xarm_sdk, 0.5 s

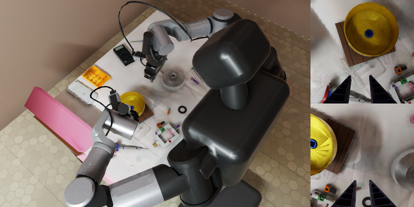R 411 -129 171, 17 7 -98, 16 -99 -4, 21. L 372 109 174, 37 -40 -84, -56 -81 15, 30. Camera -42 415 1153, 32 -39 -86, -78 -62 -1
right.set_servo_cartesian([410.8, -128.5, 170.7, -177.4, -10.4, 8.8])
right.set_gripper_position(175)
left.set_servo_cartesian([371.9, 108.7, 174.3, 170.0, -31.8, -29.3])
left.set_gripper_position(245)

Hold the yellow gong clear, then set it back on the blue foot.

right.set_servo_cartesian([437.5, -83.5, 140.2, -177.1, -10.1, 11.0])
right.set_gripper_position(168)
left.set_servo_cartesian([362.6, 79.3, 145.2, 169.6, -37.5, -38.3])
left.set_gripper_position(236)
